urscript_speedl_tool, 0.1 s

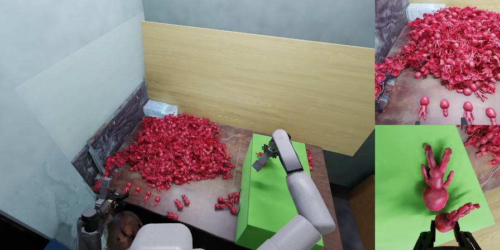R 450 871 640, 20 89 41, -67 -18 72, 28. L -385 1059 503, 19 60 77, 97 -1 -23, 70. Camera 1235, 0 71 70, 100 0 0

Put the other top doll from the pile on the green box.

speedl(in_tool([-0.008, 0.011, -0.014, 0.00, 0.00, 0.00]), a=5) # right
rq_move(255) # right
speedl(in_tool([0.000, 0.000, 0.000, 0.00, 0.00, 0.00]), a=5) # left
rq_move(0) # left
